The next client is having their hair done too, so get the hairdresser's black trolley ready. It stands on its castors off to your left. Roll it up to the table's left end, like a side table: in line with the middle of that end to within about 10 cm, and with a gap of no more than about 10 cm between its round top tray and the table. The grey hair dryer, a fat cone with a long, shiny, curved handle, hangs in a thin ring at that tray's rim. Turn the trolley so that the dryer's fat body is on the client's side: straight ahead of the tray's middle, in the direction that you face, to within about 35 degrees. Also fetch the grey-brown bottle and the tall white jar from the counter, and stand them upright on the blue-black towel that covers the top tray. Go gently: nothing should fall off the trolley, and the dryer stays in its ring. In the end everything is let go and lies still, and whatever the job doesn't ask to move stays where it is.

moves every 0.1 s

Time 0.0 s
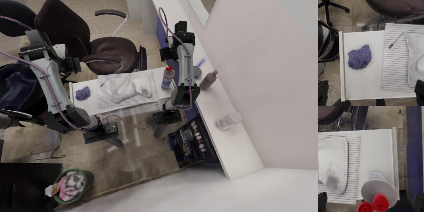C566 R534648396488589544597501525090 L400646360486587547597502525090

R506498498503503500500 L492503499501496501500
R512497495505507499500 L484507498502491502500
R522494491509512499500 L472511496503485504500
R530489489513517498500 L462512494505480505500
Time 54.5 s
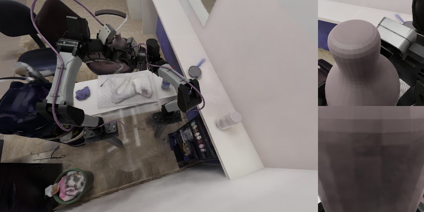C566 R462638386401508515515501599065 L466623384574540554559501419089

L502511513497495501500
L501510511497495501500
L499509509498495501500
L498507507499495501500
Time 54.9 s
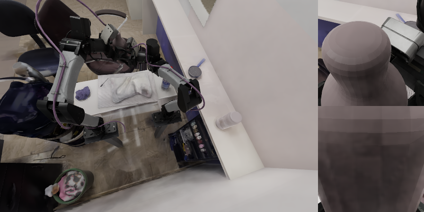C566 R462638386401508515515501599065 L467624386574541554559500419089

L497506506499495501500
L496507505498496501500
L496507504498496501500
L496507504498496501500
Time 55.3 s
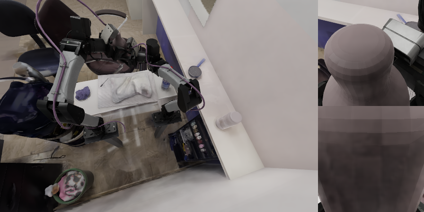C566 R462638386401508515515501599065 L467624387573541555560500420089

L497506504498496501500
L498504503499497501500
L499501501
hold
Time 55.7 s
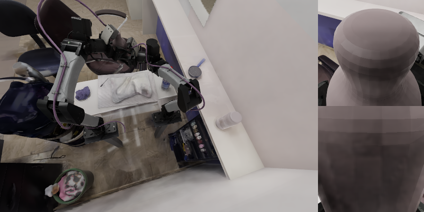C566 R462638386401508515515501599065 L466626388571543556562499422089

hold
hold
L501498499
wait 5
L500499499500500500469
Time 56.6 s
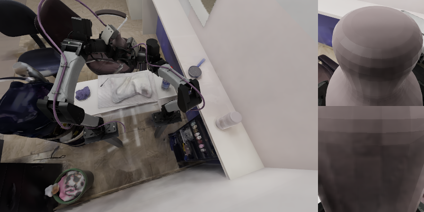C566 R462638386401508515515501599065 L466626388571543556563499422082

L500499499500500500469
L500499499500500500483
L499499500501500500494
L499499500501500500494
L499499500500500500494
L499499500501500500504
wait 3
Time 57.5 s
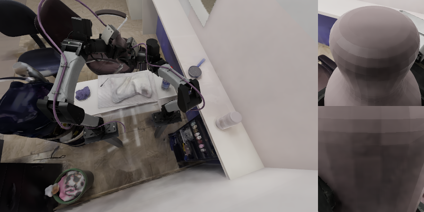C566 R462638386401508515515501599066 L466626387571543556562499422064

R500500500500500500524
R500500500500500500524
R500501500499500500518 L501498499
R501506500497500499500 L501494500
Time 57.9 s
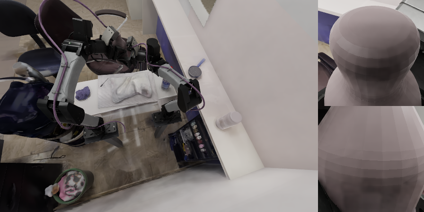C566 R462636386401505515515498599088 L466628387570544555563498422064

R501508500496500498500 L501493500
R501508500496500498500 L500493500
R512508498496500498500 L489493501502497500500
R524508496496501498500 L477493502502494500500
R535507494497501498500 L465494502502490500500
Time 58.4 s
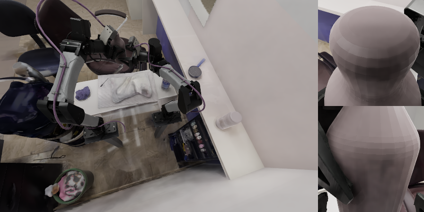C566 R466635385401505516516498599088 L462627388568544559566498425064

R541509493497501498500 L458496500502488500500
R541512495495505497500 L458503495501488500500
R540515498494509496500 L459509493500488500500
R539515503493514496500 L460513492499487499500
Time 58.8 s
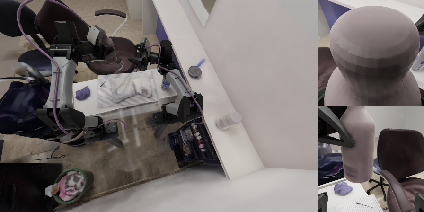C566 R480633385403505524524497597088 L448627387558543569577499436064

R538515508492519495500 L462514491500487499500
R538517512491522495500 L462513491501487500500
R538518515490525495500 L461511492502487500500
R540519518490526495500 L460510493502486500500
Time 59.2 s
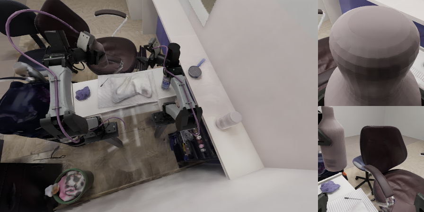C566 R492631386410507543543498590088 L435632382546544577586498449064

R541520519490527495500 L460511494502486500500
R542519519490528495500 L461511493502487500500
R543517519491528495500 L460511493502487500500
R544514518491528495500 L460511493502486501500
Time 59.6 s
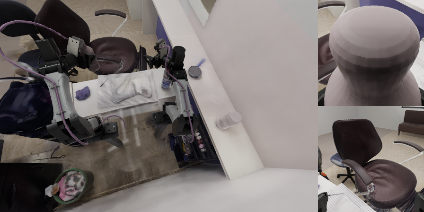C566 R504633390425513564565501576088 L421637379533544584593498465064

R545511518492529495500 L461511493502487501500
R545508516493529495500 L462511493502487501500
R546507514494529496500 L460512493502487501500
R548507511494529496500 L459512493502487501500
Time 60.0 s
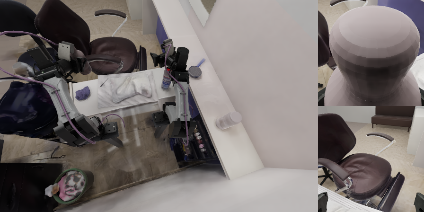C566 R516634394445519581583501556088 L409642375519544588598498480064

R550507509494529497500 L459512493502487501500
R550506505494529498500 L459511493502487501500
R551506502494529499500 L460510492502487501500
R551508498494529499500 L459510492502487502500
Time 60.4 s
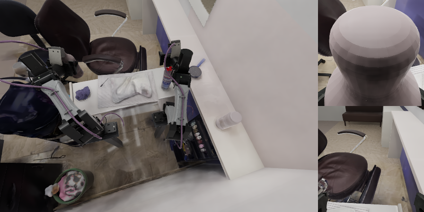C566 R530634395469522593595500532088 L396646372505545589600498496064

R552507495495529500500 L459511492502486502500
R551507491495529500500 L458512492502486502500
R551507489495528501500 L456513492502485501500
R550507487495528501500 L454513492501485501500
